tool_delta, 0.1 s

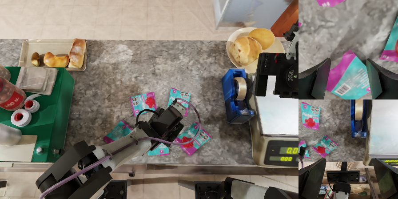R 321 474 216, 0 87 49, 100 2 -4, 87. L 51 783 168, 31 87 39, 78 0 -62, 66. Camera 800, 0 93 36, 100 1 0

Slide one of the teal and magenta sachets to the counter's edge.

L465505481500502499500
